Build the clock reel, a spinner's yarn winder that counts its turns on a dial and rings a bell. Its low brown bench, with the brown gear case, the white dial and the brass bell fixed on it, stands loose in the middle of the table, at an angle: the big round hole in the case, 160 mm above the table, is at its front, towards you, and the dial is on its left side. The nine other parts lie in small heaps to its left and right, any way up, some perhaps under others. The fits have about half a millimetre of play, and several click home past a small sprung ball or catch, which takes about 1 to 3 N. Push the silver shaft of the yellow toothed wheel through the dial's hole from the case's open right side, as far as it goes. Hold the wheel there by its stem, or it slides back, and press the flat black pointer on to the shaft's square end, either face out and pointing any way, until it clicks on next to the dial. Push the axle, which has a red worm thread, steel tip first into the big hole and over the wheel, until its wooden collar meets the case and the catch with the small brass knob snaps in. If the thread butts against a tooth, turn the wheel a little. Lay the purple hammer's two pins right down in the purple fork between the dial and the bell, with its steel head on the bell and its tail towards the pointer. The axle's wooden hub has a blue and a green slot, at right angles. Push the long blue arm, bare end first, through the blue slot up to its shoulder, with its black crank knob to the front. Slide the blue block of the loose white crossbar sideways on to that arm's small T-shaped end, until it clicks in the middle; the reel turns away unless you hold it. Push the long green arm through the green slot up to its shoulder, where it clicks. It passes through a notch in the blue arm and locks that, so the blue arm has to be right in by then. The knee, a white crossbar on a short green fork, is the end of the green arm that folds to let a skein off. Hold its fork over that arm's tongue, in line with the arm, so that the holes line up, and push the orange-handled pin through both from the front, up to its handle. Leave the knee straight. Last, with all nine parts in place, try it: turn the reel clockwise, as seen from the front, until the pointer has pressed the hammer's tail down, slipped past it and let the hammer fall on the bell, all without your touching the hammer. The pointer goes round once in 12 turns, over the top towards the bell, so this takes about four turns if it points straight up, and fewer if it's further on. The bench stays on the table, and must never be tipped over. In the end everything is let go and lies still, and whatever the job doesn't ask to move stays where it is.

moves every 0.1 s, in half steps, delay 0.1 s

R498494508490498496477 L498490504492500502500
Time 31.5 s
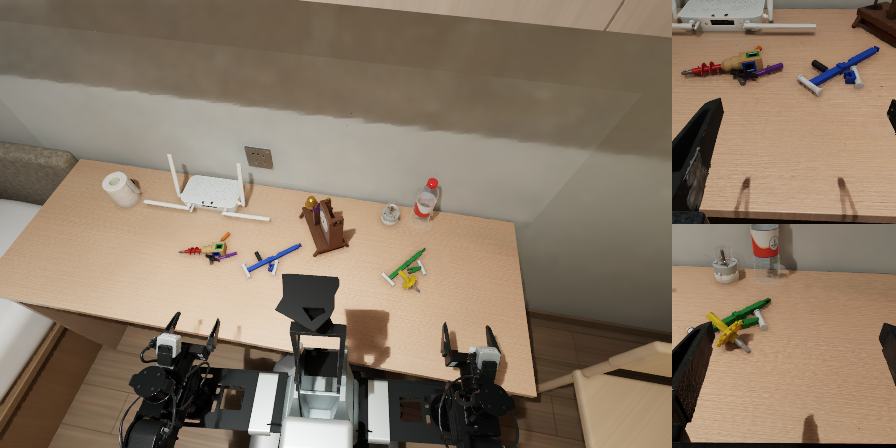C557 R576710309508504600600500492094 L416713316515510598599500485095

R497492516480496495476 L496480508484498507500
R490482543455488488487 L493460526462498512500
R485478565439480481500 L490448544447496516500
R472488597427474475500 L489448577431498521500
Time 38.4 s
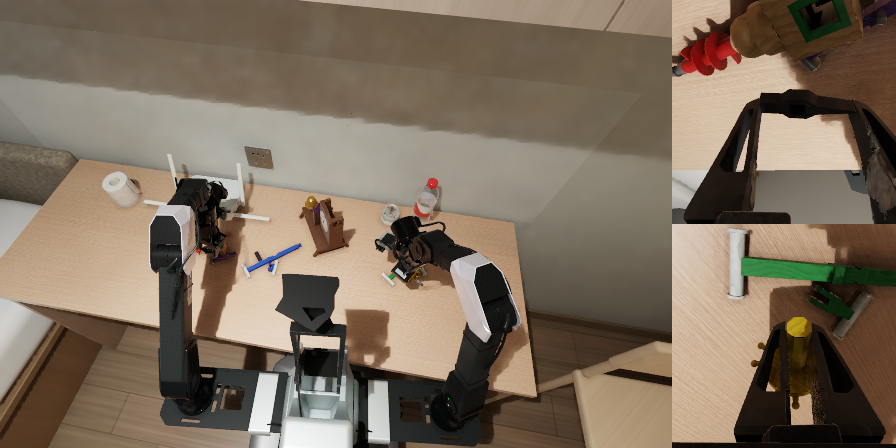C557 R550734358502596528567478571011 L402739374481597485589510456050

hold
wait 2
R492498510502510508490 L506498504508492494490
R487498519503520514490 L510496510516486489490
R472498543505540528490 L521484521533470480490
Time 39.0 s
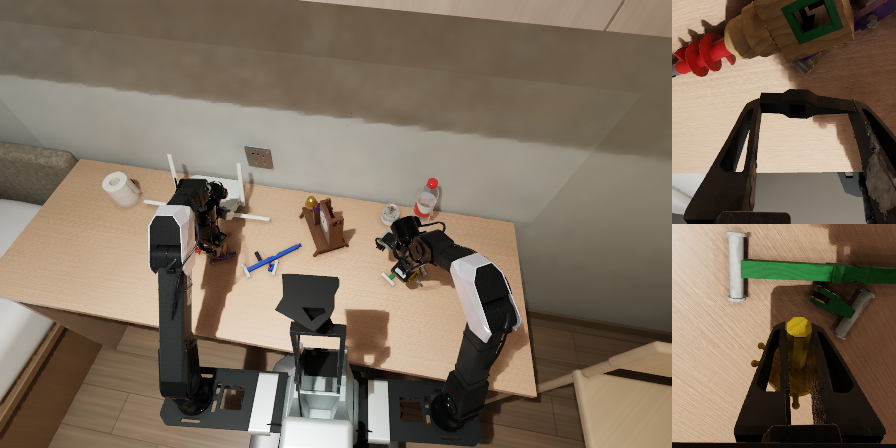C557 R549733359500596529572480566011 L405739374486598488591508460050

R461498562508558540490 L531474529545458472490
R453498576506568550490 L546466540548460464490
R454494582503572556490 L558464547550466458490
R454490586499572558490 L577482559544480454490
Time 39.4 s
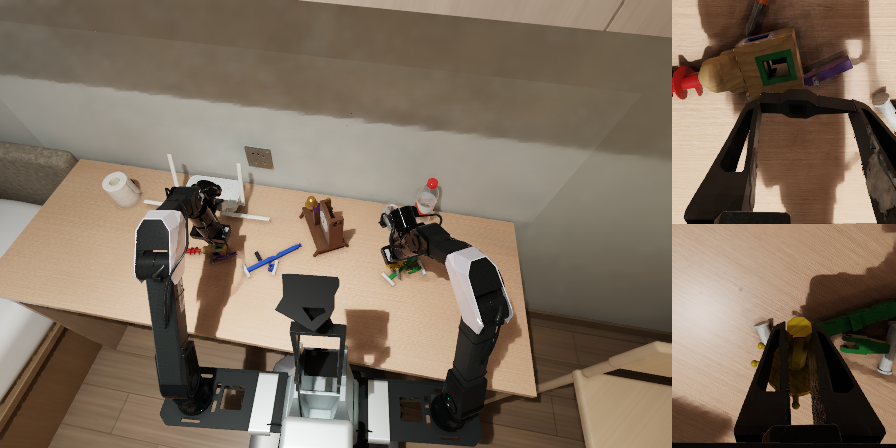C557 R539731372483591537597509523011 L415736382511598518599491489050

R456490584497572560490 L591496562538494454490
R458488584493570562490 L607504561534506452490
R460486582489566565490 L619508553532514451490
R462484580483564567490 L624502538530518449490
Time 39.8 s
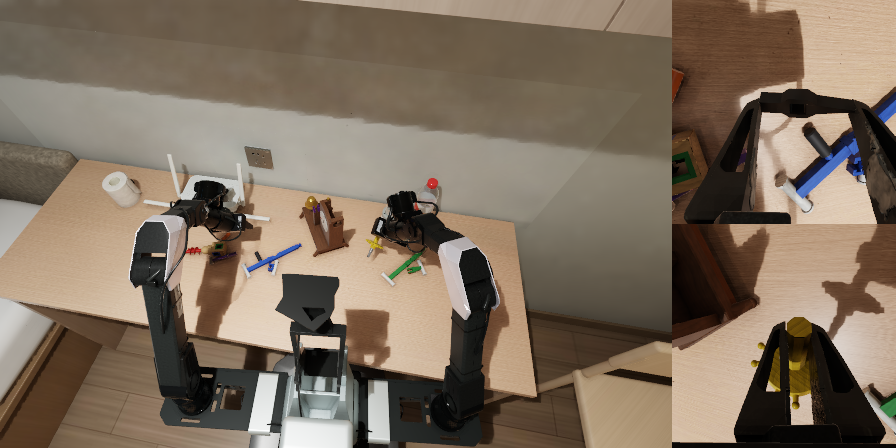C557 R529727387464582546581552471011 L435733395544579542590459482050

R463482578481560567490 L627500526528522447490
R465484568481550561490 L628490502526530447490
R466486556482540553490 L627484484524534447490
R469492533488526535490 L616478459522538449490
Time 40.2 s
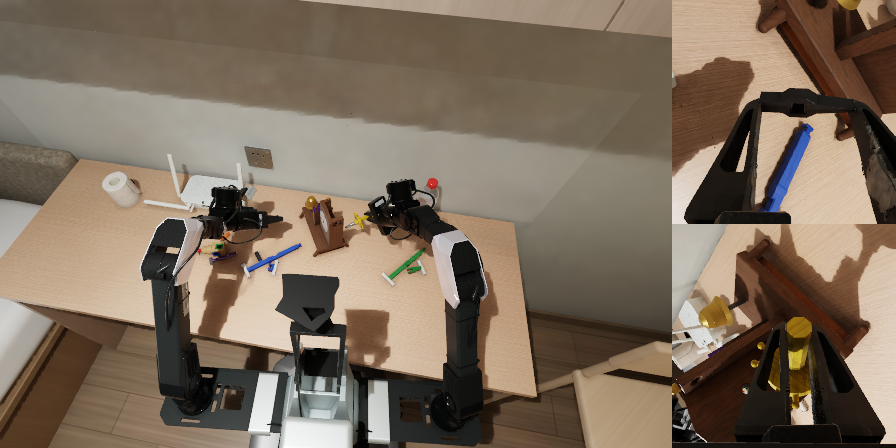C557 R521723400449569551534571438011 L461728397578545543562434457050

R471498515493512518490 L605476441522542453490
R478500503496504508490 L581482442514536465490
R480502499 L564490453511528477490
R490504500 L539500474505516488490
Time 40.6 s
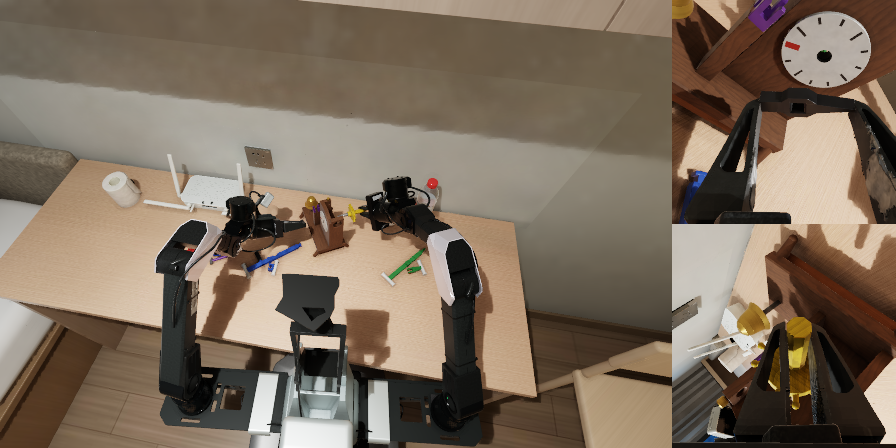C557 R518722402446566552524571434011 L478721387595517525529429437050

R496504500 L522506489502508496490
R498506502 L508510498
R498506502 L502506502
R498506502 L500506502
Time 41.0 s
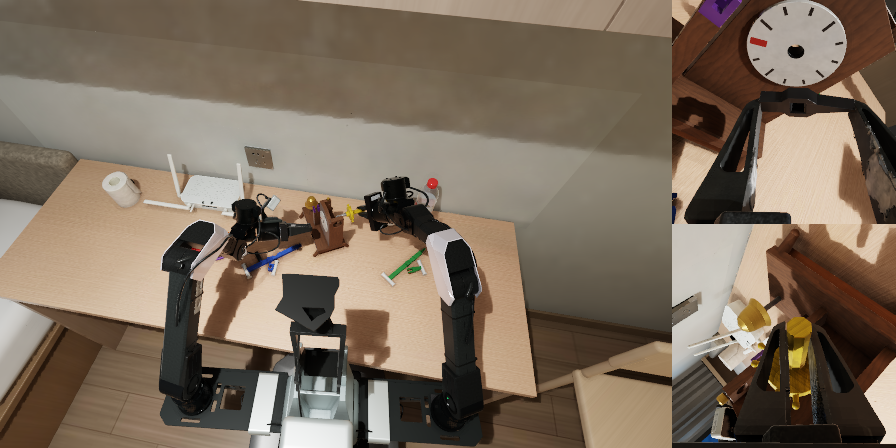C557 R517722401446566552524571434011 L480722386596515521526428435050

R498506500 L500504502
R500504500 L500506502
L500504502
L500504502
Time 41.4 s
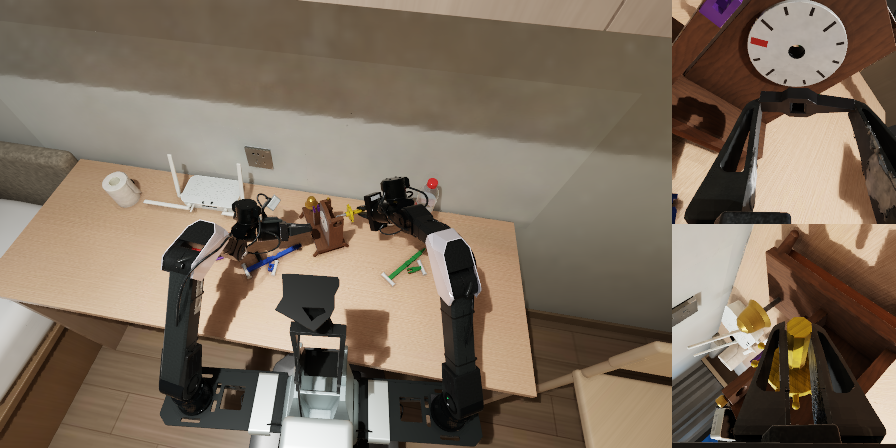C557 R517722402446566552524571434012 L481722386597515521526428435050

hold
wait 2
R494500498498498500490 L504500502500498500490
R490502494496498502490 L508500504
R486504493494496502490 L512500505500496500490
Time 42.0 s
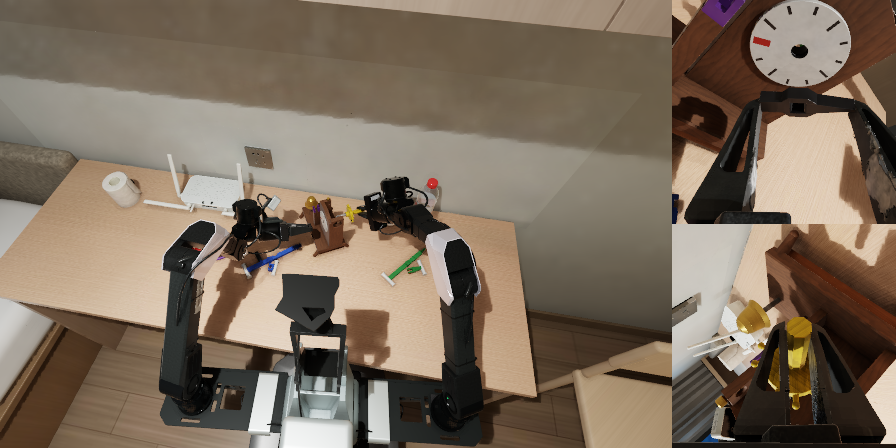C557 R516722402446566552524571434012 L481722386596515521526428435050

R490502492 L508500506
R490502496 L510500504
R488500497500500498490 L512498505502496502490
R488502495 L512498503
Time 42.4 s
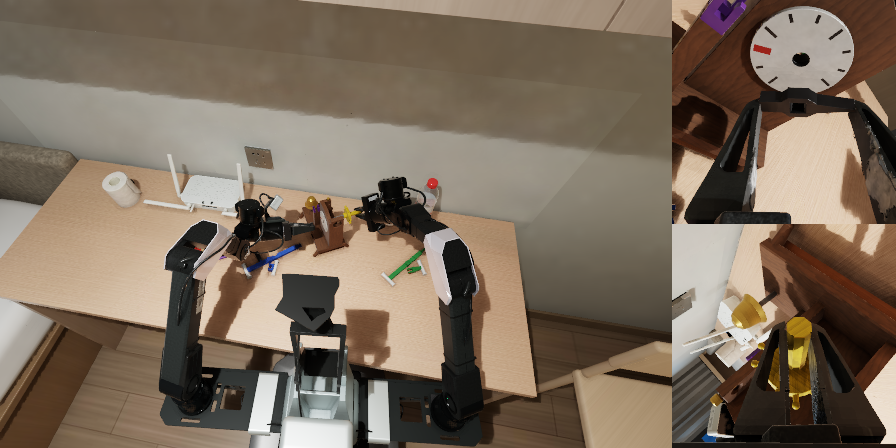C557 R514723401445567550524570433012 L483722387596516524528429436050

R488500495 L508498502
R490500496
R490498496
R488500495
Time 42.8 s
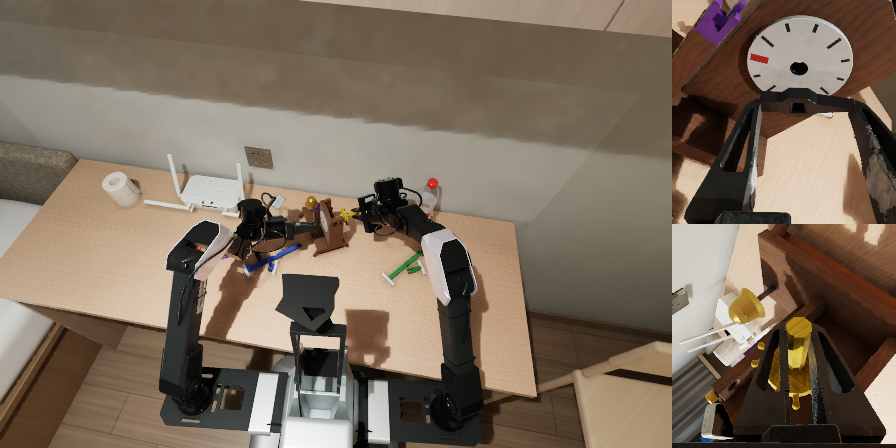C557 R512723400445567549525570433012 L484722387596516524528429435050

R488502495
R488500495
R488500495
R486500495
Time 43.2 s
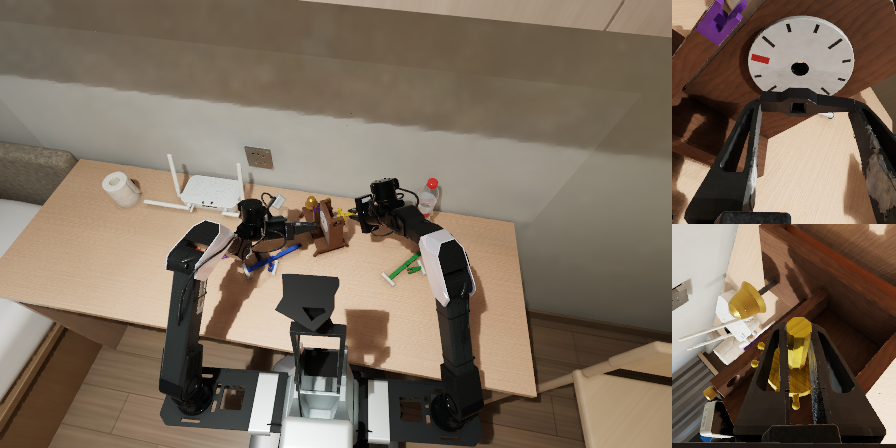C557 R510723399445567550525570433012 L484722387596516524528429435050

R488500495
R488500495
R486500495
R486500495
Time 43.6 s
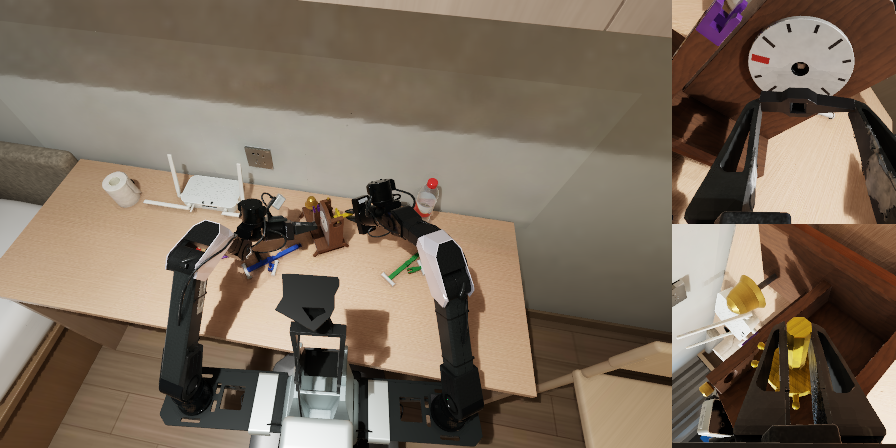C557 R508723398445567550525570433012 L484722387596516524528429435050

R486502495
R486502495
R488500495
R486498495
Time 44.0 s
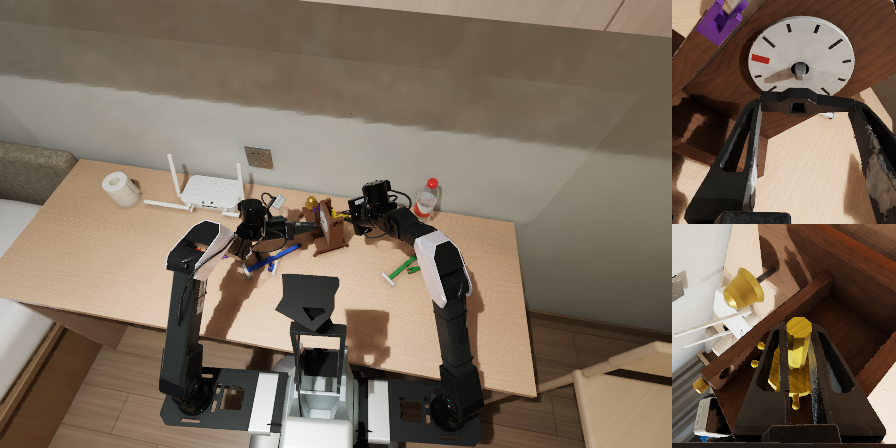C557 R505723397445567550525570433012 L484722387596516524528429435050

R486496497502502502490
R486496497
R488496497
R490498496
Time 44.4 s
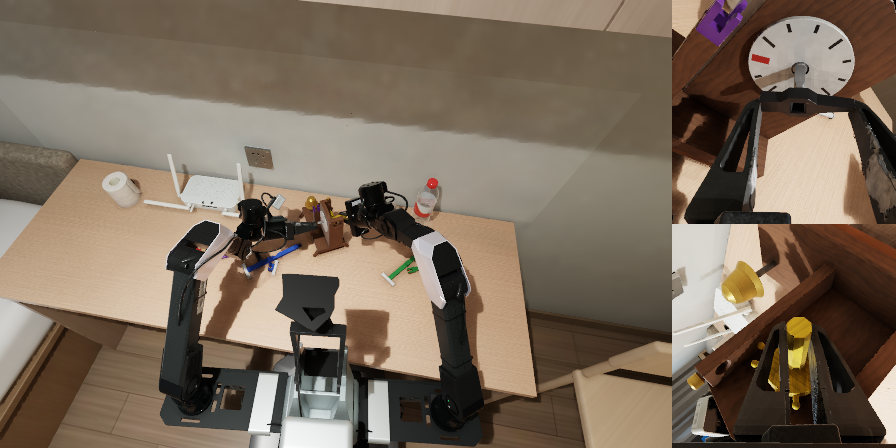C557 R503723397445567550524570433012 L484722387596516524528429435050

R492498498
R492496498
R492496498
R492498498
R492498498
R492498498
R492498498
R492498498
R492498498 L504502500
R492498498 L508504502498502500490
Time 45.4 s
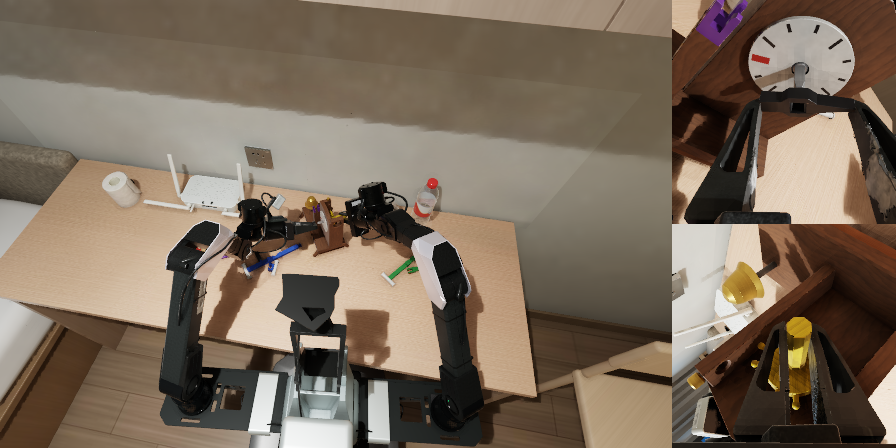C557 R503723397446567551524570433012 L484722387596516524528429435050

R492498498 L512504501
R492498498 L512502503
R492498498 L512502501
R492498498 L510502504
